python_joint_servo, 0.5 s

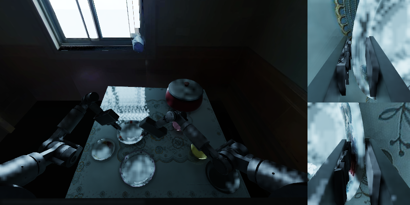R joints 138 -97 -101 -36 24 65 37, 572 66 46, 14 55 -82, -20 -80 -57, 13. L joints 42 82 -79 -47 -42 93 -8, 620 251 46, -14 -55 -82, -19 -80 57, 13. Torso joints 108. Base. Camera 59 0 864, 71 -1 -70, 0 -100 0
right.servo_j([2.402, -1.692, -1.759, -0.633, 0.418, 1.132, 0.647])
right.gripper.move(0.013)
left.servo_j([0.728, 1.429, -1.375, -0.823, -0.727, 1.621, -0.148])
left.gripper.move(0.013)
torso.move(0.108)
base.move(0.000, 0.000, 0.000)

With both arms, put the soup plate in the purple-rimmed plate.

right.servo_j([2.408, -1.695, -1.759, -0.685, 0.406, 1.184, 0.675])
right.gripper.move(0.000)
left.servo_j([0.721, 1.427, -1.375, -0.874, -0.730, 1.666, -0.182])
left.gripper.move(0.000)
base.move(0.000, 0.000, -0.001)
